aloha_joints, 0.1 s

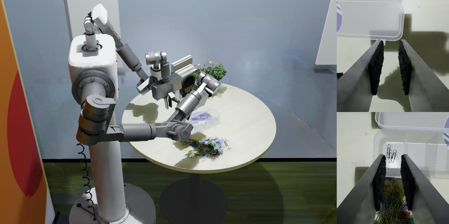R joints 160 -110 -120 -46 45 109 -73, 439 77 120, -16 30 -94, 87 49 0, 16. L joints -123 -98 156 -123 -33 142 -29, 360 178 141, 9 8 -99, -87 -48 -11, 16. Camera 114 -1554 1297, 12 82 -56, 99 -14 0
[-2.142, -1.718, 2.719, -2.141, -0.581, 2.473, -0.498, 0.17, 2.798, -1.915, -2.095, -0.805, 0.780, 1.905, -1.270, 0.17]

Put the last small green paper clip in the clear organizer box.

done
